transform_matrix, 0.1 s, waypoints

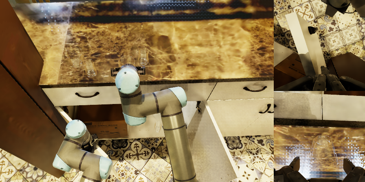R 547 18 98, 71 1 -70, -2 100 0, 87. L 310 249 -238, 10 5 -99, -47 88 0, 0. Camera -41 -1 860, 52 -2 -85, -4 -100 -1
right matrix: -0.703 -0.021 0.711 0.547 -0.017 1.000 0.013 0.018 -0.711 -0.003 -0.703 0.098; gripper: 0.087
left matrix: -0.877 -0.470 0.097 0.310 -0.467 0.883 0.050 0.249 -0.110 -0.001 -0.994 -0.238; gripper: 0.000

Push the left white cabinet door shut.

right matrix: -0.713 -0.021 0.701 0.548 -0.017 1.000 0.013 0.021 -0.701 -0.002 -0.713 0.100
left matrix: -0.880 -0.465 0.098 0.313 -0.462 0.885 0.056 0.246 -0.113 0.004 -0.994 -0.238
